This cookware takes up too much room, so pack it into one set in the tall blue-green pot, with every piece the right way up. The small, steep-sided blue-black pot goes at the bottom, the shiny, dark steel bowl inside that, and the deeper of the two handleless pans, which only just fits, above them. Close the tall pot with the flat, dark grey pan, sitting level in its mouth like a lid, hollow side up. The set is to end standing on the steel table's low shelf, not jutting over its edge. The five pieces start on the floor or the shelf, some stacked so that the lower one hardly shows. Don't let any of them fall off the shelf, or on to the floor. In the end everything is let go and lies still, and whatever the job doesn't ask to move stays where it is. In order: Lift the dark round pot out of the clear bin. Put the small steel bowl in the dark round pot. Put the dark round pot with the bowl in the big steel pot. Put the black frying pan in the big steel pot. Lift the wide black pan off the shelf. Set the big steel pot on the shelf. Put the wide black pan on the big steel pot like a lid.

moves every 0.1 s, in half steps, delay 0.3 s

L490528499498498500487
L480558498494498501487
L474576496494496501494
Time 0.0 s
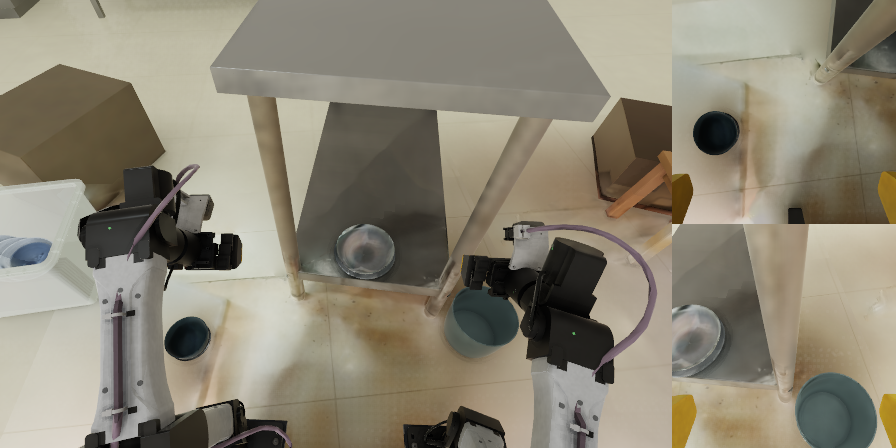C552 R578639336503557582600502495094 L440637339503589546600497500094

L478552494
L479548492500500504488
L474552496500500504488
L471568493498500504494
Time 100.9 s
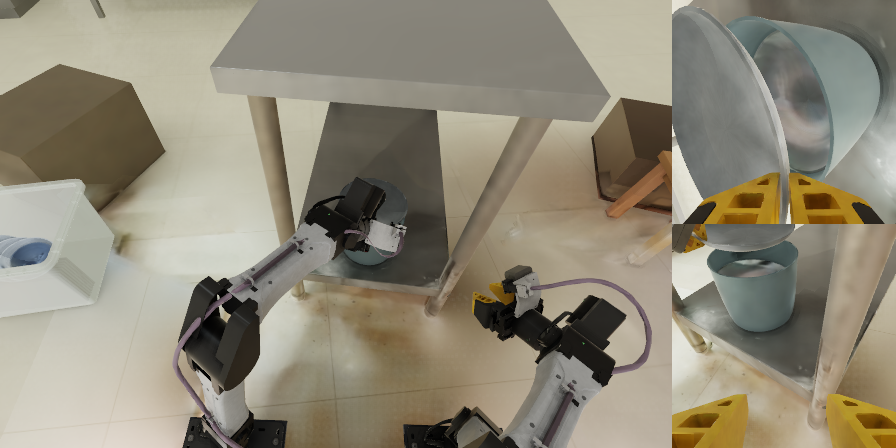C552 R576659330458539582590504544039 L520663374529574561477567429003

R490488495506496505500 L503496510501504494498
R492492497 L503498506500504496498
R496492498 L504498502
R498496500
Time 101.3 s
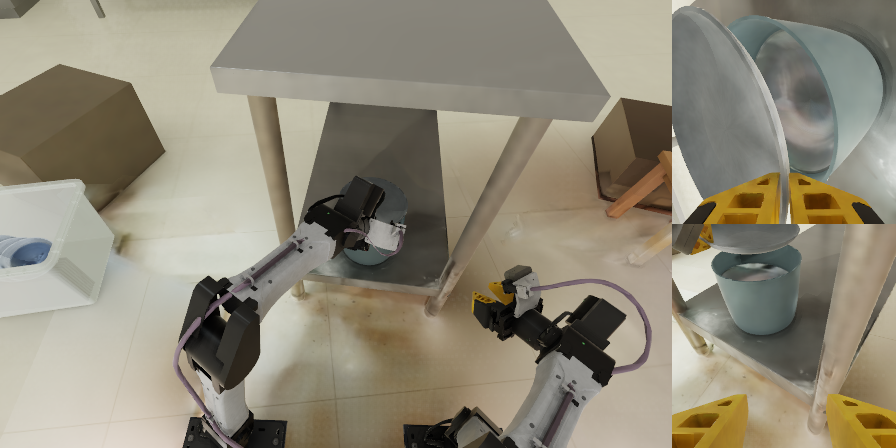C552 R575658330456537582589503546039 L520663374530574561478567429003

hold
hold
hold
hold
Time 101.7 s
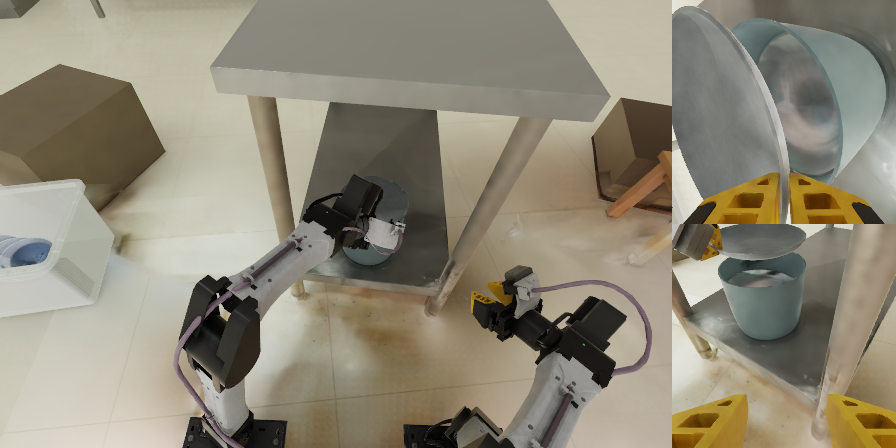C552 R574657330455535582588504547039 L520663375532573560477567430003

hold
L498516502
L496532502
L494546497
L489568487491500505498
L488566483489500507498
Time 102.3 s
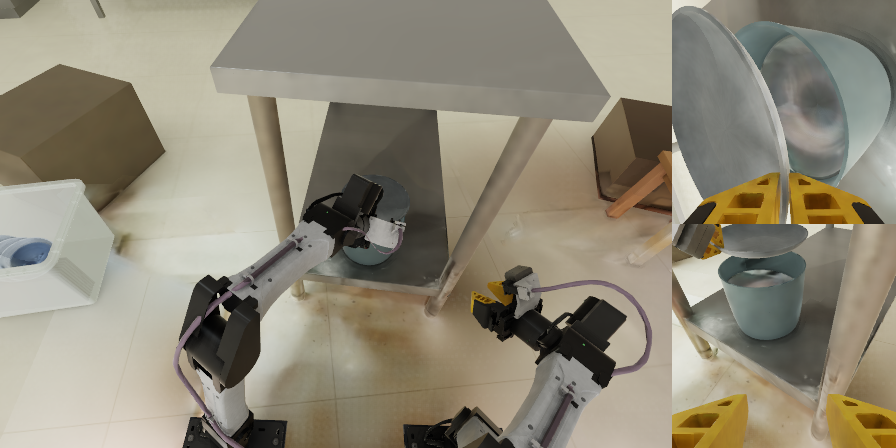C552 R574657330455535582588504547039 L521661376533571562479570431003

L489558485491500507498
L491554487493500505498
L491554489493500505498
L489552485491500507498
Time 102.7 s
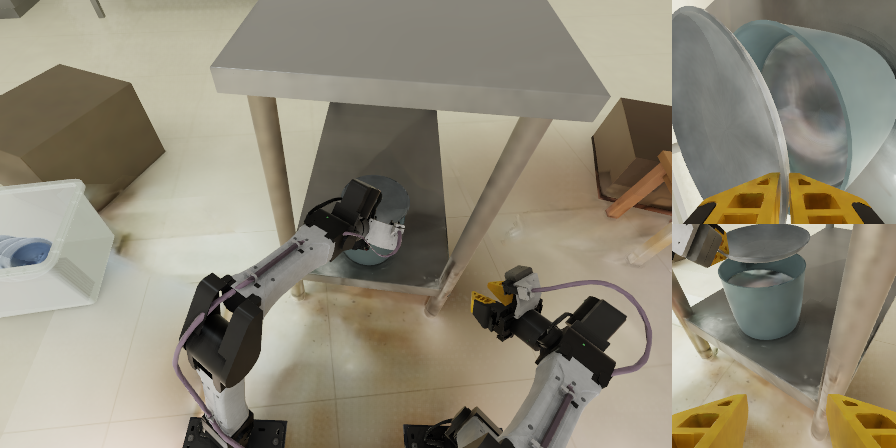C552 R574657330455535582588504547039 L521665377534570563479570432003

L489552485491500507498
L489552487491500505498
L491554487491500505498
L489554487491500507498
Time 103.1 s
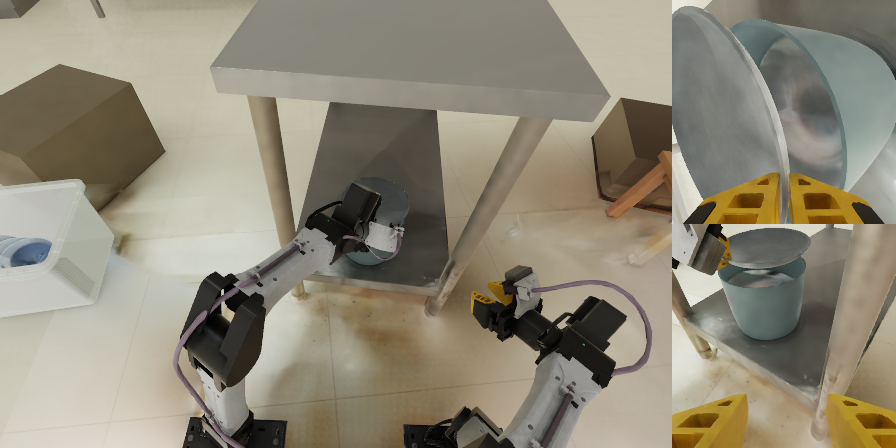C552 R574657330455535582588503547039 L522668377534570563479571433003

L489550485491500507498
L489544485491500507498
L489538485491500505498
L489536485491500505498
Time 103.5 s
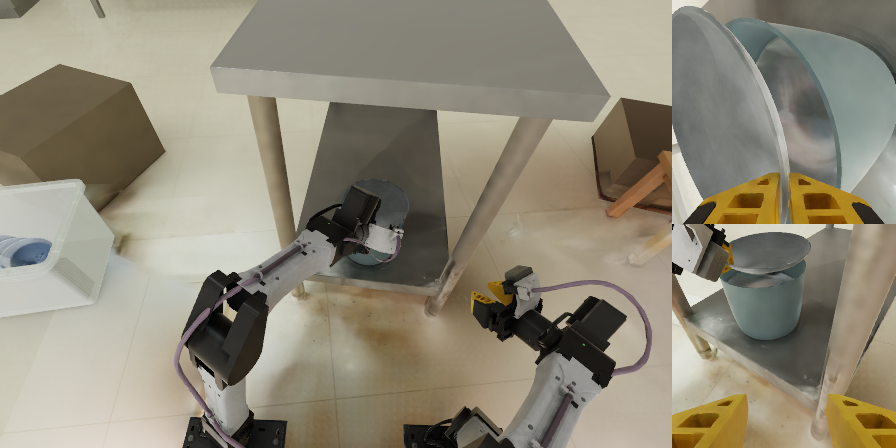C552 R574657330455535582588503547039 L522670378534570563479571433003

L489536485491500505498
L489536485491500505498
L491530487493500505498
L495518491
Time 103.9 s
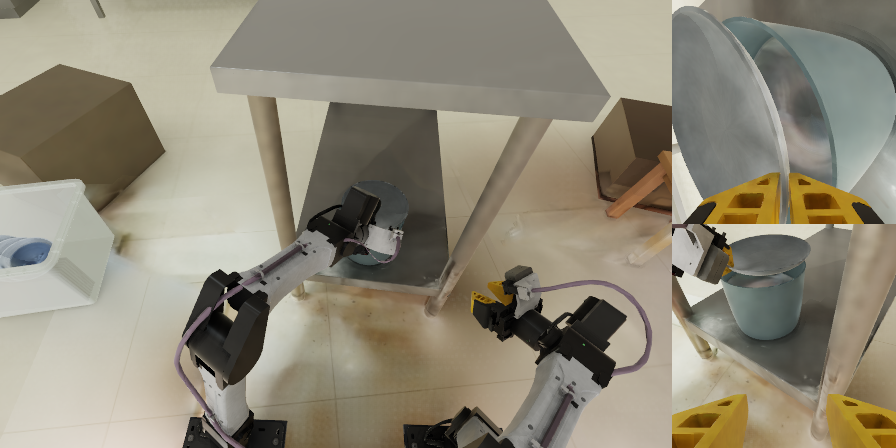C552 R574657330455535582588503547039 L522671378534570563479571432003

L498508496
L498502498
hold
hold
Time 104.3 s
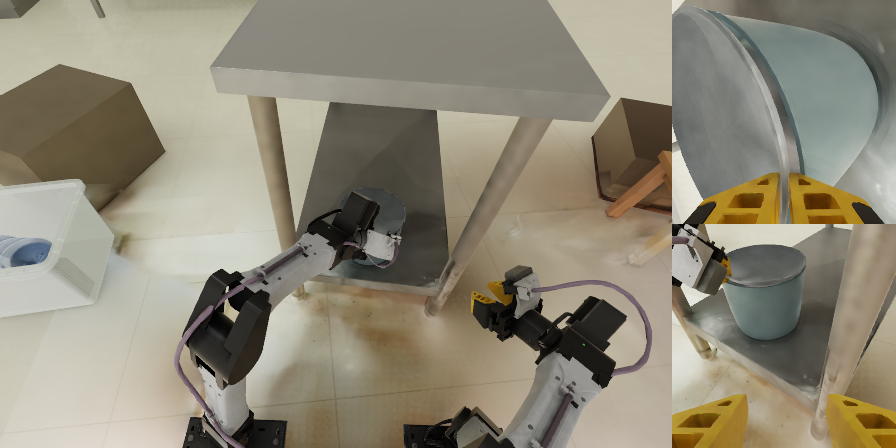C552 R574657330455535582588503547039 L521675376532573561478568430003

L496498496
L492496495
L494498495
L494500495
L494498497500500500514
L496496500500498500506
L496496500498498500508
L496498498
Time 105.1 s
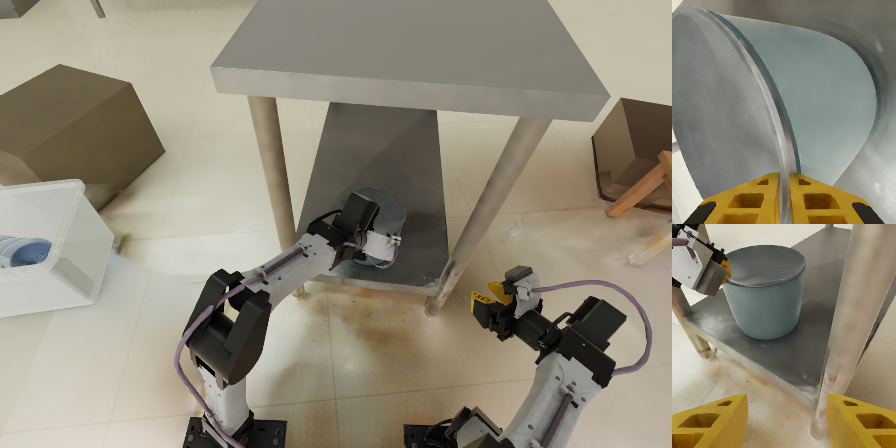C552 R574657330455535582588503547039 L520675376532573561477568430004

L496496500
L496498498
L493498489
L490498479
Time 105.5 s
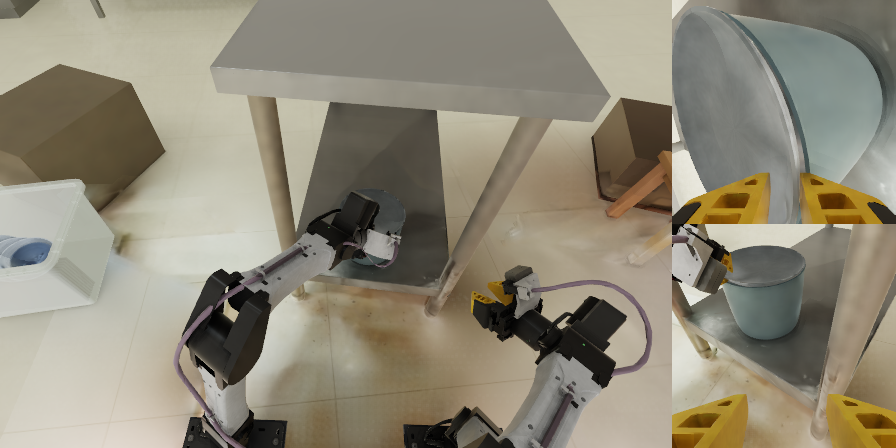C552 R574657330455535582588503547039 L521674376532572562477569431013

L483488466
L478478456
L471452443
L466438432
L463428428
L465424428
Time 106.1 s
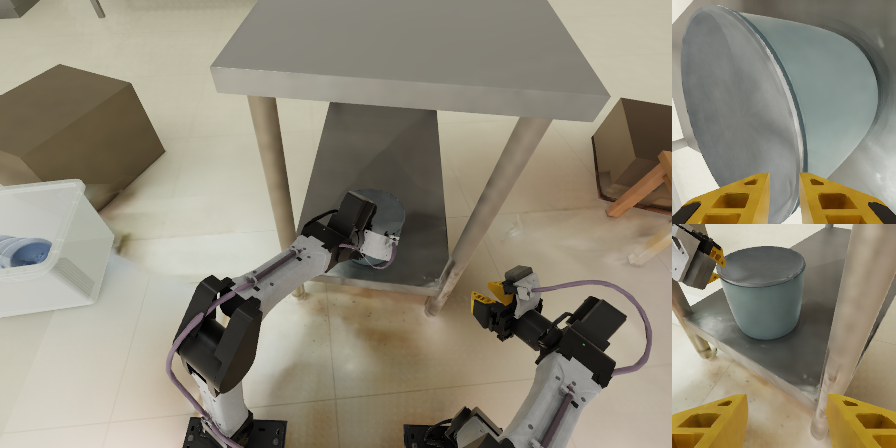C552 R574657330455535582588503547039 L518669373532571562478570432013

L481454450
L498474474
L505494486
L505502488
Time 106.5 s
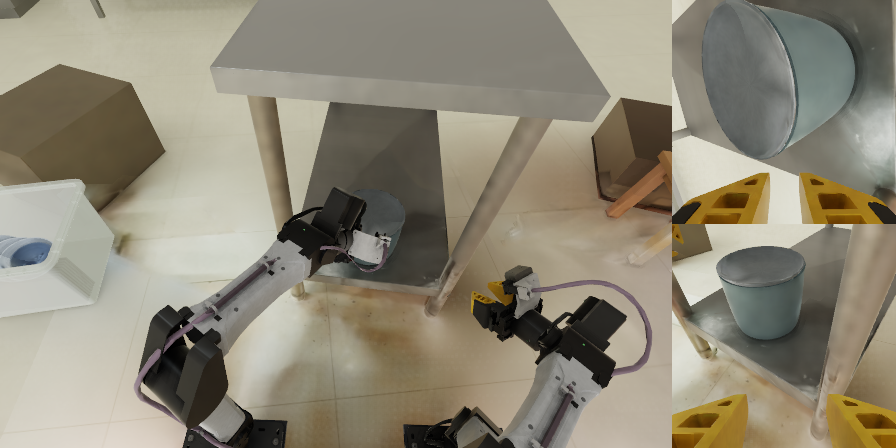C552 R574657330455535582588503547039 L511657363531572562477569431013

L505504488
L505502488
L505500490
L505500494
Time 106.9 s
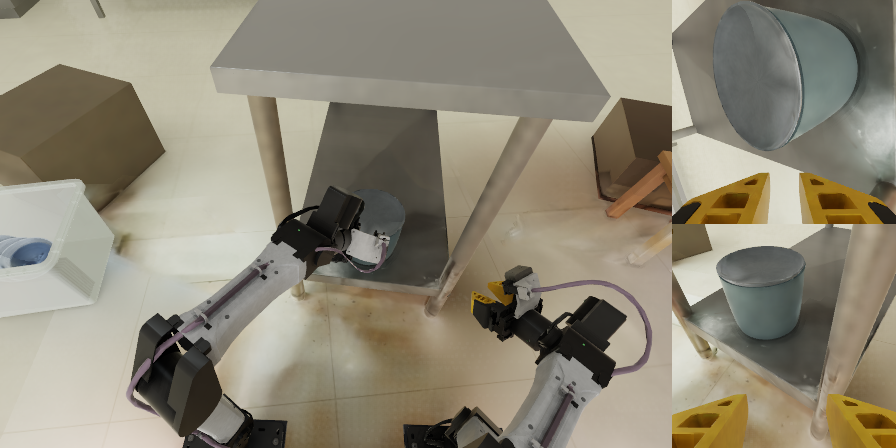C552 R574657330455535582588503547039 L511656363531571562478570432013

hold
hold
hold
hold
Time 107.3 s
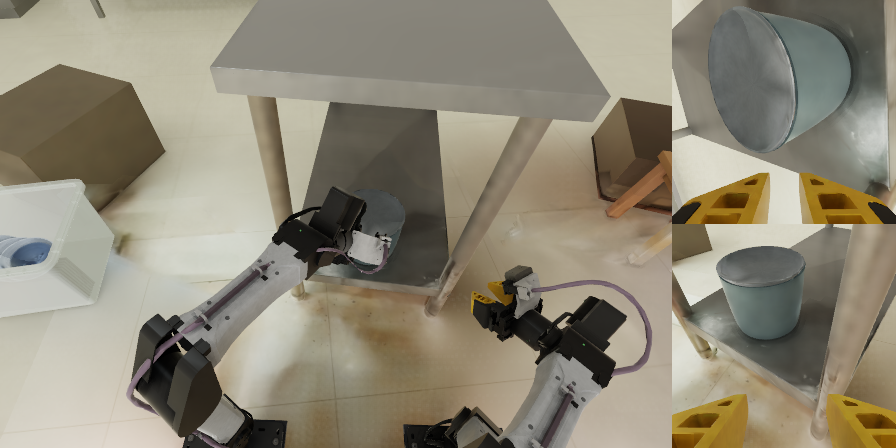C552 R574657330455535582588503547039 L511656361532572561478568430013

hold
hold
hold
hold
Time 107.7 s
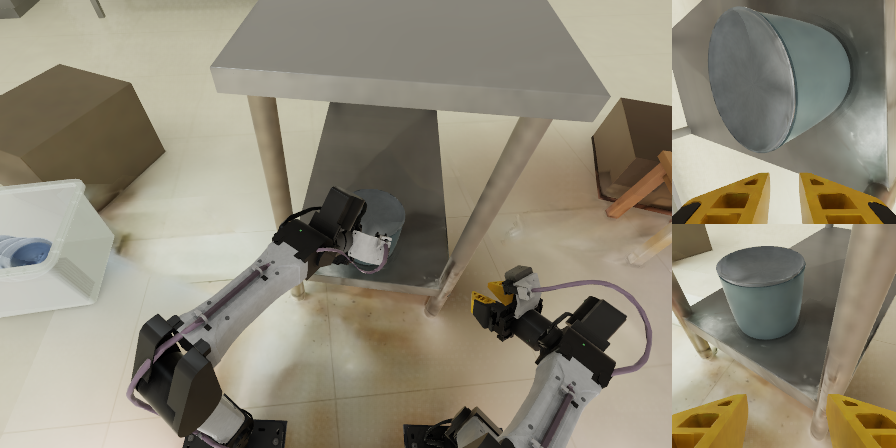C552 R574657330455535582588503547039 L511656361531573561479568430013

hold
hold
hold
hold
